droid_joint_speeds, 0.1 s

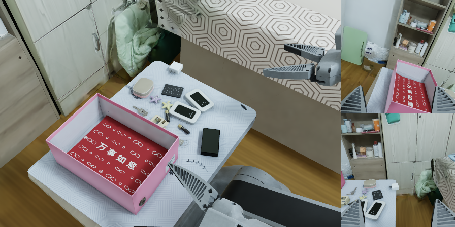R joints -144 5 8 -166 5 -24 7, 352 -255 211, 93 0 -37, 0 -100 -2, 119. L joints 141 -17 -8 -168 -17 30 -11, 361 255 226, 94 0 -34, 12 -94 31, 119. Camera 191 442 787, 37 -50 -78, -80 -60 0

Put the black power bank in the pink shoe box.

[0.46, -0.27, 0.60, -0.27, 0.38, -0.96, 0.59, 0.34, -0.14, 0.04, 0.00, -0.01, 0.06, 0.16, 0.08, 0.34]
